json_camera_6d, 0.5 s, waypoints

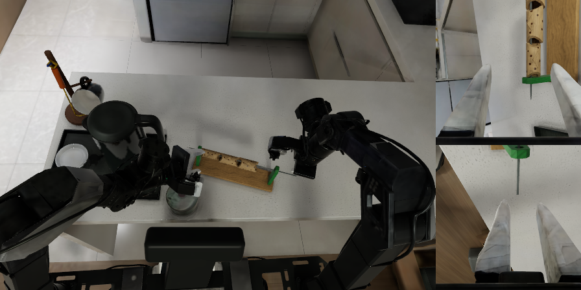R 219 57 775, -8 35 93, 25 -90 36, 24. L -52 46 749, 68 -17 71, -22 88 42, 55. Camera 871, 9 -48 -87
{"right": {"position": [0.219, 0.057, 0.775], "rotation": [-0.965, -0.263, 0.018, 0.252, -0.899, 0.358], "gripper": 0.024}, "left": {"position": [-0.052, 0.046, 0.749], "rotation": [0.696, 0.441, -0.567, -0.218, 0.882, 0.418], "gripper": 0.055}}

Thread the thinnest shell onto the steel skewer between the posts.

{"done": true}
